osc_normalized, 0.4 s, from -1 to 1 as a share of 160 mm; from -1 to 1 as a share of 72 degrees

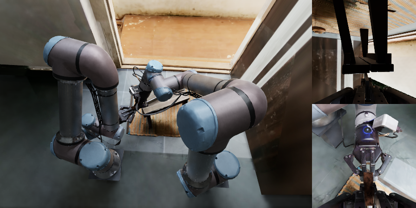R 327 147 255, -21 32 -92, 83 55 0, 18. L 327 154 221, 58 -81 -1, 81 58 0, 7. Camera -133 19 1153, 47 2 -88, 6 -100 1

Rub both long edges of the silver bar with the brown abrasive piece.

[0.160, -0.242, 0.002, -0.248, -0.164, 0.000, 1.00, 0.000, 0.000, 0.000, 0.000, 0.000, 0.000, 0.99]
